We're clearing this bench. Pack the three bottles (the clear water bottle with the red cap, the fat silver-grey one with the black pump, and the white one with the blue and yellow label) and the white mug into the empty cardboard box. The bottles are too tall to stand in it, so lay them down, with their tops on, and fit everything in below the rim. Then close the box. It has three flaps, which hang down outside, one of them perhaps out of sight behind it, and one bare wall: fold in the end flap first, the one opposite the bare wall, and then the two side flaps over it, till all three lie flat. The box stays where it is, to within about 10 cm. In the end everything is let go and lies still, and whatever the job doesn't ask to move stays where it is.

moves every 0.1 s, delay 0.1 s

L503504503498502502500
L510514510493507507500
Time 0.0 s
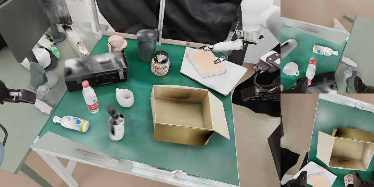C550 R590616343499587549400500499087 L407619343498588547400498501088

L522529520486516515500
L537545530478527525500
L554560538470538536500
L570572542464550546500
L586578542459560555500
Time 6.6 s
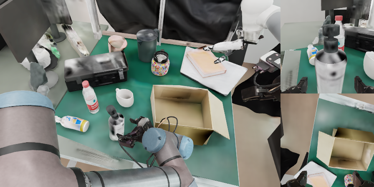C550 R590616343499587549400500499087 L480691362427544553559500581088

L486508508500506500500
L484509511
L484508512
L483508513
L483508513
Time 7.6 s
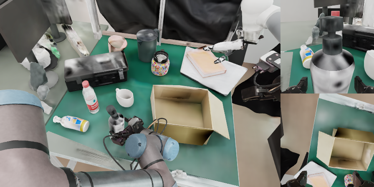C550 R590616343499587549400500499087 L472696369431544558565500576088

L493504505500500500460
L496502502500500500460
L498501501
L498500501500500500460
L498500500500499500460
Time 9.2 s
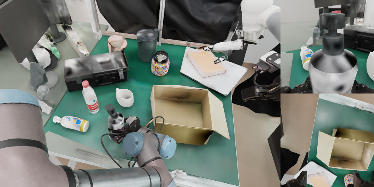C550 R590616343499587549400500499087 L469695370431544557564501577070

L501475501
L501481501
L501486501
L501491501
L501494501
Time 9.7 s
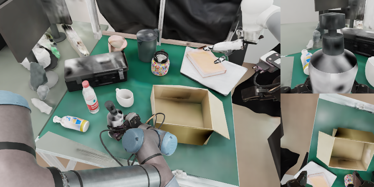C550 R590616343499587549400500499087 L469689370431544557564501577070

L501496501
L501497501
L501498501
hold
hold
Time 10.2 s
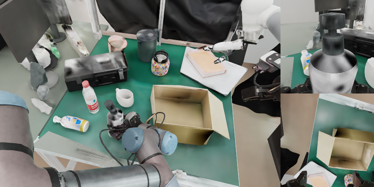C550 R590616343499587549400500499087 L470689370431544557564500577070

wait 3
L500507499
L500513499
L500519499
L499523499
L499525499
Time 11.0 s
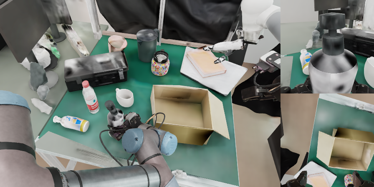C550 R590616343499587549400500499087 L470691370431544558564499577070

L499524499
L499519499500500501514
L499513499500500501513
L499508499500500501513
L500505499500500500513
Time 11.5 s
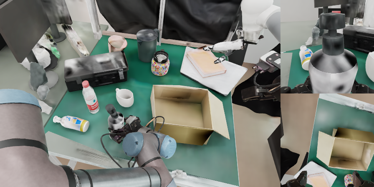C550 R590616343499587549400500499087 L470696370431544558564500577072

L500503499500500500510
L500502499
hold
hold
hold
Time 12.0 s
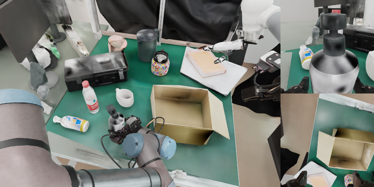C550 R590616343499587549400500499087 L470697370431544558564500577083

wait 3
L496502503
L493504505
L490506508
L490506508
L492504506500500500460
L495503504500500500460
L497501502500500500460
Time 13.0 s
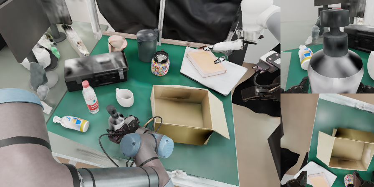C550 R590616343499587549400500499087 L468698372431544558564500577083

L498501502
L498501501500500500460
L498501501500500500460
L499501500500500500460
hold
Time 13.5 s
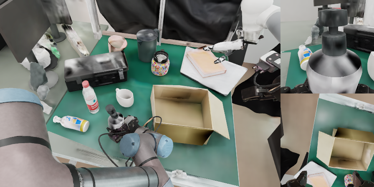C550 R590616343499587549400500499087 L468698372431544558564500576071

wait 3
L499495500
L499489500
L499483500
L499478501
L500475501
L500475501
L500480501
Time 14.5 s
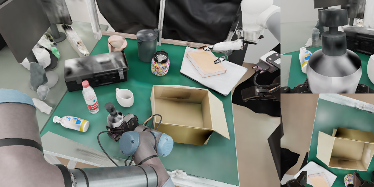C550 R590616343499587549400500499087 L467693372431544558564500577071

L500486501
L500492501
L500495501
L500497501
hold
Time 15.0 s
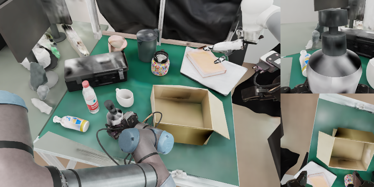C550 R590616343499587549400500499087 L467690372431544558564500577071

hold
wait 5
L502498499497499499490
L508487494491498496490
L516470487482496491490
L526447477473496485490
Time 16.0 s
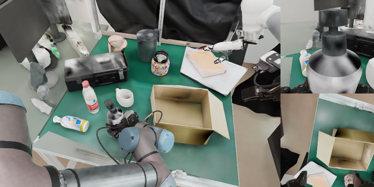C550 R590616343499587549400500499087 L468688371431547555563502577071

L534426467466498479490
L539408458462501474490
L539398452462505471490
L534400451466508471490
L526417458474508476490
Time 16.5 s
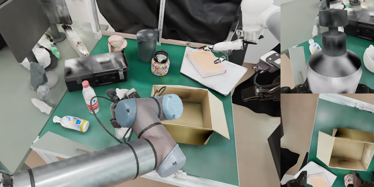C550 R590616343499587549400500499087 L477668362443575534564515575071

L517441470483506483490
L509464481490504490490
L504480490495502495490
L502490495497501497490
L501494497
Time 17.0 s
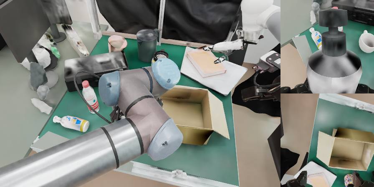C550 R590616343499587549400500499087 L482651353458588521571518568071

L500497498
L500498499
hold
hold
hold
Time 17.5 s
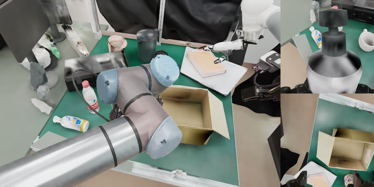C550 R590616343499587549400500499087 L483650353459589520571518568071

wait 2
L503502501500499500490
L512506501498495497490
L527513502494490493490
L546521504490483488490
L565529508486477483490
L582535513482471478490
L597540520479467475490
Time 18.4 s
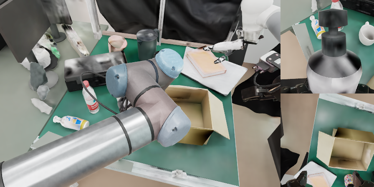C550 R590616343499587549400500499087 L492654353465593509564517575071

L607542527476463472490
L614543536474461471490
L615541543472461471490
L611539550472462471490
L602535555472464472490
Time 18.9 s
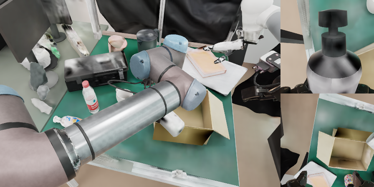C550 R590616343499587549400500499087 L524667360495597476538524589071

L589530556474467474490
L574525554477472477490
L558519547480477481490
L541514536485484486490
L526509524490490491490
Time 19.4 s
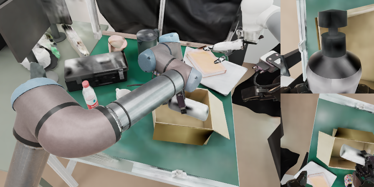C550 R590616343499587549400500499087 L550675375529584455516542589071

L515506514494494495490
L508503507497497498490
L504502503
L502501502
L501501501
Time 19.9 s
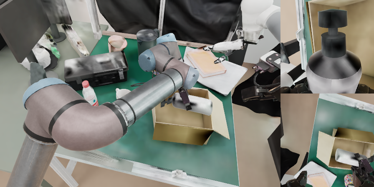C550 R590616343499587549400500499087 L555677379537580452512547587071

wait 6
L501503499
L503506499
L503508499
L504509499
L504509498
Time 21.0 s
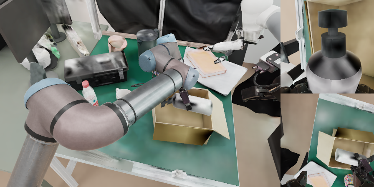C550 R590616343499587549400500499087 L556678380537579452512547587071

L503509498
L503509498
L502509498
L502513497
L501517496
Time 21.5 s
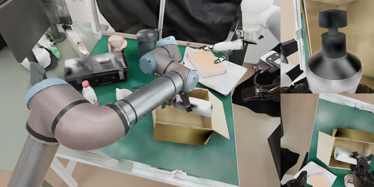C550 R590616343499587549400500499087 L556681379537579452512547587071

L501520496
L500523495
L500524495
L500525495
L501524495
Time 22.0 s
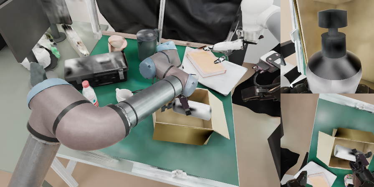C550 R590616343499587549400500499087 L556686378537579452512547587071

L501524495
L501524494
L501524494
L500525494
L500525494
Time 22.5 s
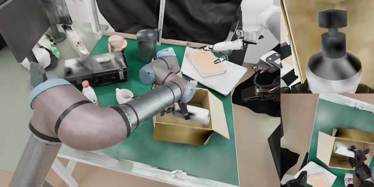C550 R590616343499587549400500499087 L556693377537579452512547587071

L500525494
L501524495
L501524495
L501524495
L500524495
